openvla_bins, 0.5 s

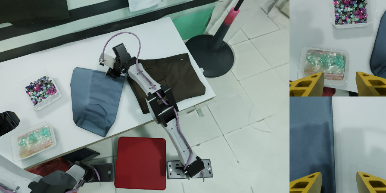R -196 -150 899, -68 2 73, 27 -92 27, 41. L -490 91 575, -25 -8 97, 85 -50 17, 38. Camera 832, -1 -36 -93

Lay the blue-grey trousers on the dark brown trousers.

127 141 155 129 127 128 107 128 128 128 128 128 128 106
